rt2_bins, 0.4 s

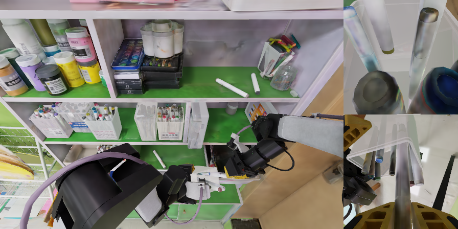R 309 -196 94, -9 50 -86, 10 -86 -51, 14. L 332 -81 -1, 55 -63 -54, -76 -12 -64, 76. Camera 61 3 605, 73 1 -68, 1 -100 0

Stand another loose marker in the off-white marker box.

0 129 139 113 127 135 127 223 128 128 128 128 128 128 162
